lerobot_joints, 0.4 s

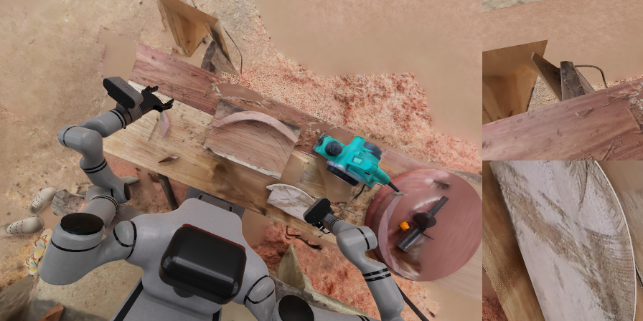R joints 20 48 -143 -110 -107 -64 151, 153 -402 63, -12 -11 -99, 93 -37 -7, 64. L joints 0 -118 57 117 141 95 -147, 341 328 126, 57 -15 -81, -29 -96 -3, 64. Camera 313 14 908, -9 -4 -99, 39 -92 0
{"right_j1.pos": 19.8, "right_j2.pos": 48.3, "right_j3.pos": -142.5, "right_j4.pos": -110.2, "right_j5.pos": -107.3, "right_j6.pos": -64.4, "right_j7.pos": 150.8, "right_grip.pos": 99, "left_j1.pos": -0.3, "left_j2.pos": -118.1, "left_j3.pos": 56.8, "left_j4.pos": 116.7, "left_j5.pos": 141.1, "left_j6.pos": 95.1, "left_j7.pos": -147.5, "left_grip.pos": 100}

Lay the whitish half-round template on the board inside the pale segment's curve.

{"right_j1.pos": 9.9, "right_j2.pos": 44.3, "right_j3.pos": -143.1, "right_j4.pos": -111.0, "right_j5.pos": -112.8, "right_j6.pos": -56.0, "right_j7.pos": 149.7, "right_grip.pos": 100, "left_j1.pos": -0.3, "left_j2.pos": -118.1, "left_j3.pos": 56.8, "left_j4.pos": 116.7, "left_j5.pos": 141.1, "left_j6.pos": 95.1, "left_j7.pos": -147.5, "left_grip.pos": 100}
